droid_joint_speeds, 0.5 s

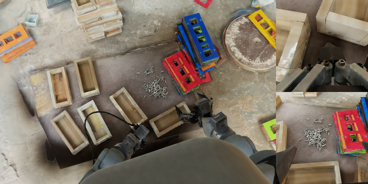R joints -116 68 34 121 17 -13 -2, 295 -247 226, 79 14 -60, 18 -98 0, 101. L joints 72 -67 19 -90 1 23 11, 253 -81 54, 34 -59 -73, -86 -51 1, 0. Camera 104 11 1201, 27 -9 -96, -30 -95 0

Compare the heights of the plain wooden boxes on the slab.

[0.00, 0.00, 0.00, 0.00, 0.00, 0.00, 0.00, 0.00, 0.00, 0.16, -0.10, -0.35, -0.08, 0.23, 0.10, 1.00]
